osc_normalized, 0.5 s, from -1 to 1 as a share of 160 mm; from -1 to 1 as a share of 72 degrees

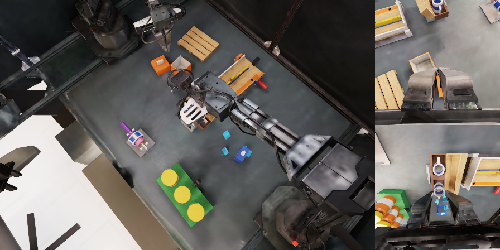R 7 -35 102, 0 0 -100, 100 1 0, 26. L 75 211 140, -20 -54 -82, -94 34 1, 0. Camera -187 -190 793, 19 22 -96, 74 -67 -1

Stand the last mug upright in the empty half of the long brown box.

[0.002, 0.002, -0.035, 0.002, 0.000, 0.004, 1.00, 0.000, 0.000, 0.000, 0.000, 0.000, 0.000, 1.00]
